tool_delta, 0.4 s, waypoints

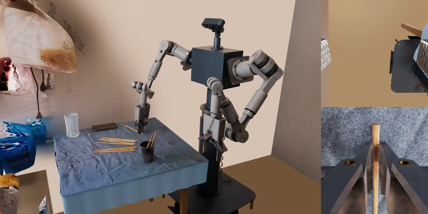R -134 776 1652, -11 98 13, -71 1 -71, 6. L 230 628 1071, -1 100 1, -56 -1 83, 81. Camera 794, 0 34 94, 100 0 0

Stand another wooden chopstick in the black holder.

R490500446500500500494
